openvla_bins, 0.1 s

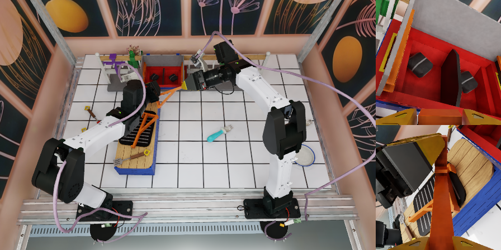R -7 -141 898, -90 23 38, 35 -15 93, 16. L -146 -150 940, 16 -61 78, 89 -25 -39, 26. Camera 945, 0 -48 -88

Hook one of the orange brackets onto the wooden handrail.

128 128 128 128 128 128 7 128 128 128 128 128 128 34
